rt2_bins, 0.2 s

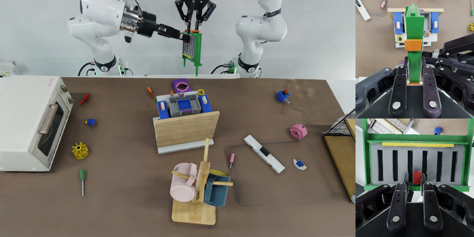R 350 12 417, 1 94 -34, -83 -18 -53, 22. L 344 35 444, 30 -7 -95, 13 -98 12, 24. Camera 1031 -35 884, -58 3 -81, 1 100 2

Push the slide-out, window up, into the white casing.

0 128 124 130 128 128 128 176 128 128 128 128 128 128 254
